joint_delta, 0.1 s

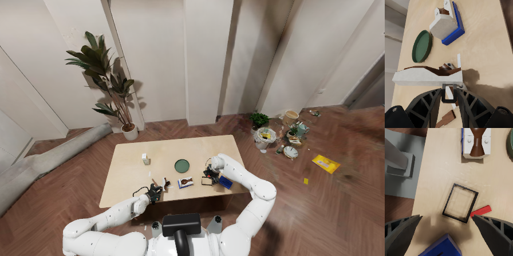R joints 0 -38 -15 -88 17 18 67, 447 -208 125, -1 18 -98, 97 24 4, 70. L joints 19 -15 25 -114 -7 10 2, 415 181 72, 62 -45 -64, -72 0 -69, 20. Camera -78 -30 1257, 68 -5 -73, -7 -100 0

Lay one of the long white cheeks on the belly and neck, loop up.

L476463499466560595464480
